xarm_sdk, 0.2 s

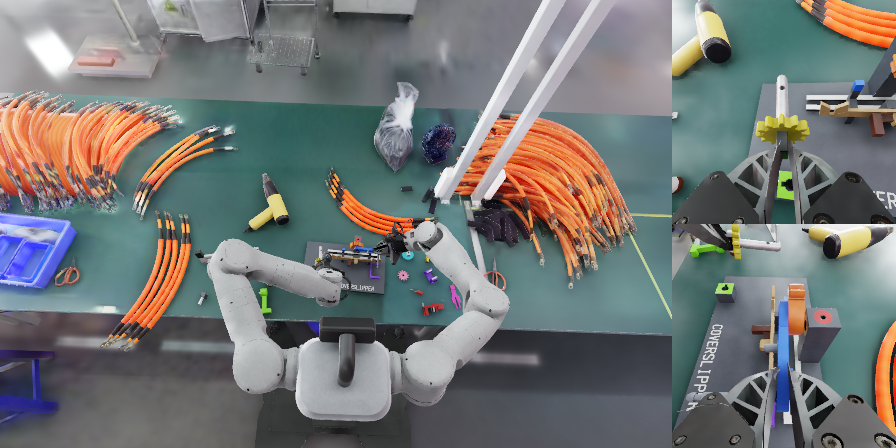R 486 -121 122, 7 71 -70, 100 -8 2, 9. L 412 83 131, 61 15 -78, 4 -99 -16, 9. Camera -104 26 1395, 48 0 -88, 3 -100 1
right.set_servo_cartesian([486.3, -121.3, 122.0, 178.0, -45.4, 86.8])
right.set_gripper_position(91)
left.set_servo_cartesian([412.1, 83.4, 130.5, -168.7, -37.2, -4.8])
left.set_gripper_position(91)

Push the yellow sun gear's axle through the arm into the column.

right.set_servo_cartesian([486.1, -121.3, 122.0, 178.1, -45.4, 86.7])
right.set_gripper_position(0)
left.set_servo_cartesian([412.8, 72.5, 128.6, -169.5, -38.3, -4.8])
left.set_gripper_position(0)
